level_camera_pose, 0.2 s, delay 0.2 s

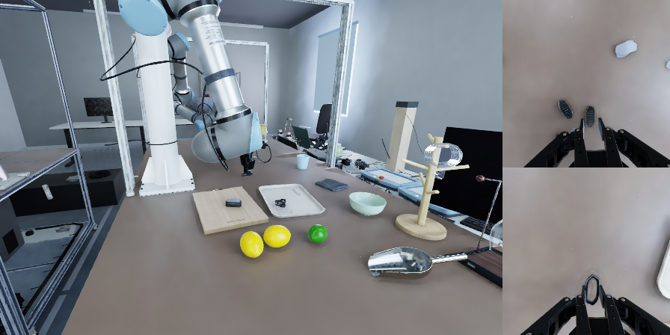R -22 424 1233, 0 100 0, 46 0 -89, 31. L -178 419 1646, 0 100 0, 68 0 -73, 34. Camera 464, 0 31 95, 100 0 0
R494606558500600500546500411031 L455605662500600500568500427034

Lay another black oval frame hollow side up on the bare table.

R493607559500600500547500412000
